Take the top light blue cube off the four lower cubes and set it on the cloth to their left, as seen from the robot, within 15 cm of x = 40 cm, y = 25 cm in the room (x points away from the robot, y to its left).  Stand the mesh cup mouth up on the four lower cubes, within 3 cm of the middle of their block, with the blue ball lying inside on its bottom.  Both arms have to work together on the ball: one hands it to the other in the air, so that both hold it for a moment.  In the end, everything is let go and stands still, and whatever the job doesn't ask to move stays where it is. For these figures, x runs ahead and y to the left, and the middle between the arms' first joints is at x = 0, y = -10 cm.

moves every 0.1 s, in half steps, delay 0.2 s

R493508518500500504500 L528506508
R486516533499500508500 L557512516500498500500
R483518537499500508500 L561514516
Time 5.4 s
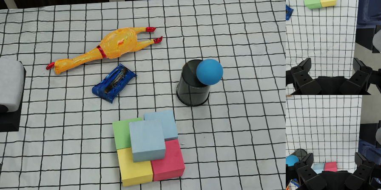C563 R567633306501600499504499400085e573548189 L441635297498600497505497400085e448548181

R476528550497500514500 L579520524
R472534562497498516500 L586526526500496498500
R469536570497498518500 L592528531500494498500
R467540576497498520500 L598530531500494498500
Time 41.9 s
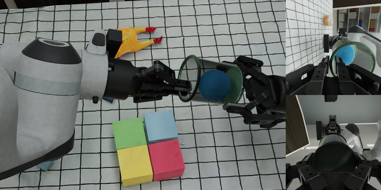C563 R538646330406466496504500400080e597564275 L521648329594534503534406502009e450544241

L500498500498500500494
L500498500498500500495
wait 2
R500500500500500500514
R500500500500500500505
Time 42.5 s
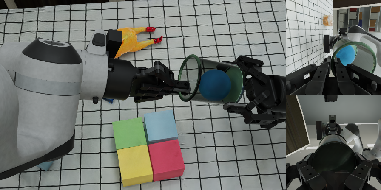C563 R538646330406466496504500400080e597564275 L521648329594534503534406501005e450544242

R524508502500500500505
R548516501
R578516504
R600512505
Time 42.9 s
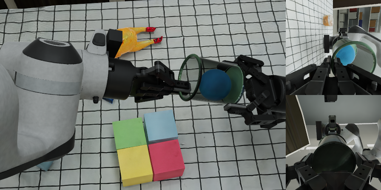C563 R539646329406466496504500400085e597564275 L521648329594534503534406502005e450544242

R598506507
R596498509500498506500 L482502493501500516495
R589492510499496508500 L469504484500500532495
R565496511499494508500 L458504473499500546495
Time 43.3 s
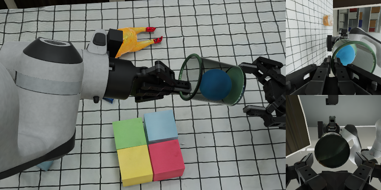C563 R549647329405469497503500400085e600564273 L521648330594535503534406503005e450544241

R543500511497494508500 L454496465500500552495
R526506508497494508500 L453492457500500554495
R516508505497494508500 L450496448500500554495
R514508505497496508500 L446500444500500554495
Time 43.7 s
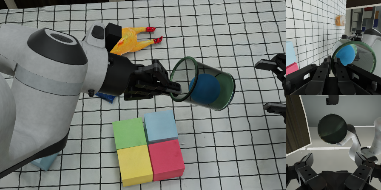C563 R557645330405469497503501400085e603565272 L516650329585553502553415504005e451543236

R514508505497496508500 L444504444500500554495
R514508507498496506500 L444506446500498556495
R512506505 L442508448502498556495
R510504503 L441510450502498556495
